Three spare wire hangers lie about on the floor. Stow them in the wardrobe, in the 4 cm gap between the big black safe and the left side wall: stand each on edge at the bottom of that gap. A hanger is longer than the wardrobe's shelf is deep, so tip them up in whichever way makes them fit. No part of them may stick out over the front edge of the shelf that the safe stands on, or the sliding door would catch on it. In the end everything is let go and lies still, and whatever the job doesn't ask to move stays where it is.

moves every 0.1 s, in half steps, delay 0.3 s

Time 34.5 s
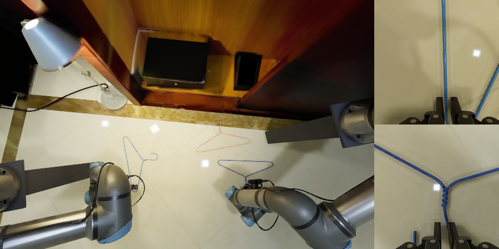C581 R606823192499599515600500507012 L408824191500600500598500520012

R504502501
L498502500
R502502500 L500502500
hold
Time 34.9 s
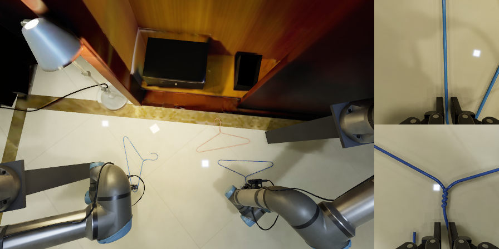C581 R606824192499599515600500507012 L408824191500600500598500520012

hold
hold
hold
hold
hold
R500502500 L500502500
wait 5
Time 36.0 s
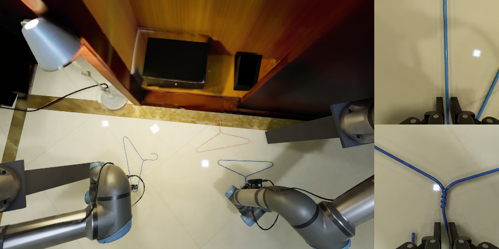C581 R606824192499599515600500507012 L408825191500600500598500520012

hold
R500502500 L500502500
L500502500
L502500500
L500500500
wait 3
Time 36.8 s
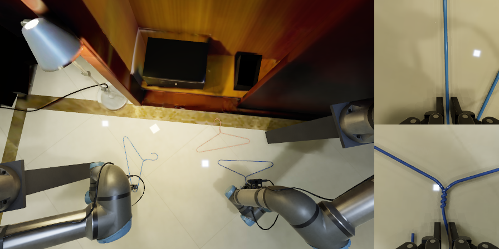C581 R606824192499599515600500507012 L408825191500600500598500520012

hold
hold
hold
hold
L500502500
R500502500
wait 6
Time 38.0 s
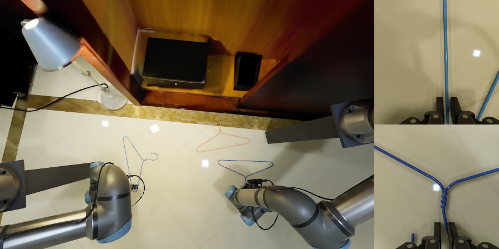C581 R606825192499599515600500507012 L408825191500600500598500520012

hold
hold
hold
hold
L500502500
R500502500
hold
hold
hold
hold
L502500500
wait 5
L502498500
R500502500
hold
hold
hold
hold
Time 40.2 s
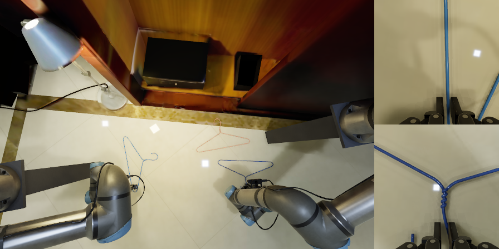C581 R606825192499599515600500507012 L408825191500600500598500520012

hold
L500500500500500500488
R500500500 L500500500500500500488
L500500500500500500488
hold
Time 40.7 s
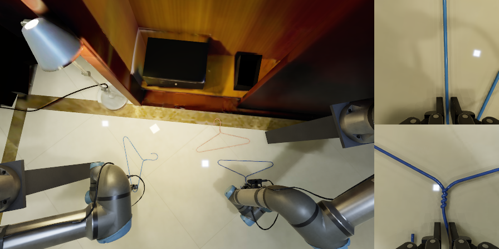C581 R606825192499599515600500507012 L408825191500600500598500520012

hold
hold
L500484500
L500466500
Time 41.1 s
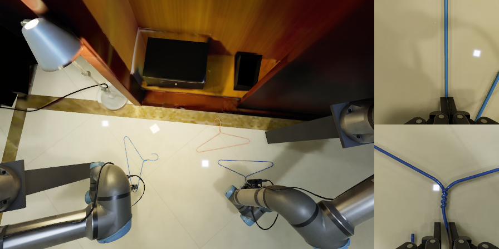C581 R606825192499599515600500507012 L408825191500600500598500520003

L502442500
L502432500
L502426500
L502430500
L502458500
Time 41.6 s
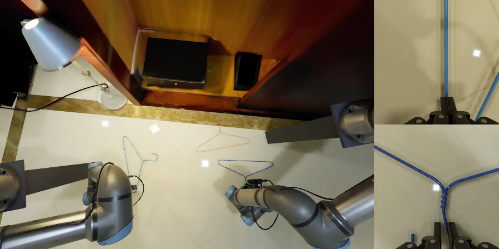C581 R606825192499599515600500507012 L408818191500600500598500520003

L502484500
hold
hold
hold
